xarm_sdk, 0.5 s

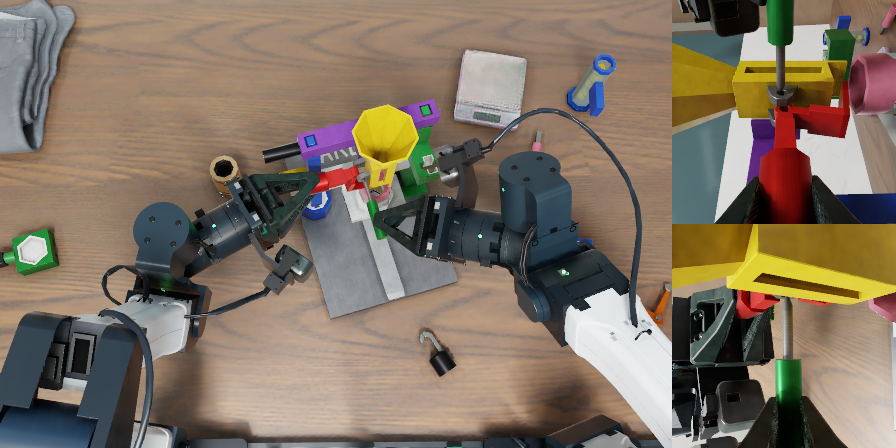R 273 -21 207, 30 86 -40, 17 -46 -87, 11. L 321 69 203, 51 -86 1, 3 1 -100, 22. Camera 22 38 925, 33 0 -95, 0 -100 0
right.set_servo_cartesian([273.3, -20.5, 206.6, -114.8, -16.6, -11.8])
right.set_gripper_position(104)
left.set_servo_cartesian([321.5, 68.5, 203.0, -89.4, 1.7, -149.6])
left.set_gripper_position(201)

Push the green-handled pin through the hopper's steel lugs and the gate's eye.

right.set_gripper_position(0)
left.set_servo_cartesian([322.8, 60.1, 205.0, -89.3, 1.8, -149.6])
left.set_gripper_position(0)
